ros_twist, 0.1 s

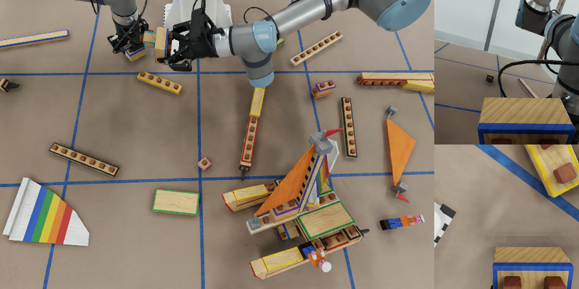R 109 -241 32, -21 -13 -97, 58 -82 -1, 64. L 264 -110 185, -20 -92 -35, -96 11 26, 64. Camera 851 -9 816, -41 6 -91, 5 100 5

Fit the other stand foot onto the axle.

right_twist: {linear: {x: 0.033, y: -0.031, z: 0.141}, angular: {x: 0.85, y: -0.22, z: 0.25}}
right_gripper: {position: 0.024}
left_twist: {linear: {x: 0.000, y: 0.000, z: 0.000}, angular: {x: 0.00, y: 0.00, z: 0.00}}
left_gripper: {position: 0.025}
